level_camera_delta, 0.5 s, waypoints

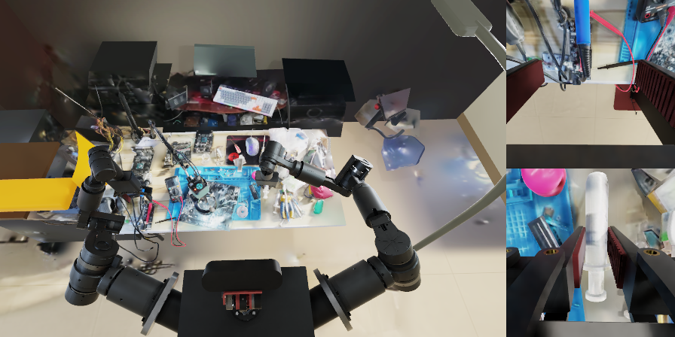R 50 1141 585, 3 96 27, 99 0 -11, 21. L -509 1036 466, -1 100 0, 100 1 4, 86. Camera 1204, -1 86 52, 100 1 0

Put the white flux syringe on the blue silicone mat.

R408520481499488501479
